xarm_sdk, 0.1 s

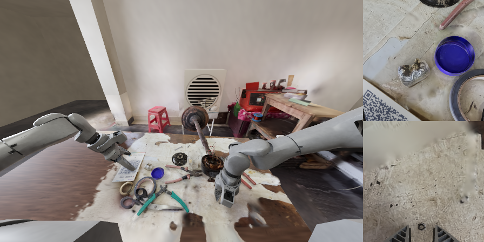R 149 -185 35, -1 0 -100, 42 91 0, 23. L 300 327 153, 24 -35 -91, -83 -55 0, 119. Base. Camera -109 27 667, 87 0 -50, 0 -100 0
right.set_servo_cartesian([149.1, -184.8, 34.8, -179.8, -0.3, 155.5])
right.set_gripper_position(162)
left.set_servo_cartesian([300.2, 327.0, 153.4, -179.7, -25.1, -56.6])
left.set_gripper_position(842)
base.move(0.0, 0.0, 0.0)

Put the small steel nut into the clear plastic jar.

right.set_servo_cartesian([149.5, -184.4, 27.4, -179.8, -0.3, 155.5])
right.set_gripper_position(125)
